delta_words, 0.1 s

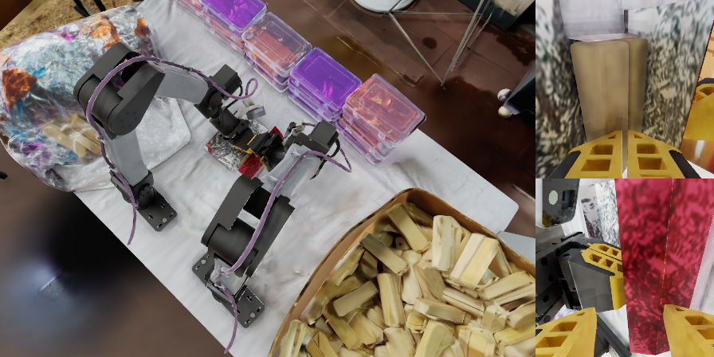R -23 817 294, -62 67 42, 50 74 -44, 46. L -44 855 316, 64 57 -51, 45 -82 -35, 0. Camera 893, 0 96 26, 100 0 0

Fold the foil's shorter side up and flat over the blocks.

R left 1 up 9 away 9 tipaway 2 cw 1 tipright 2 open 1 L left 1 up 26 away 3 tipaway 1
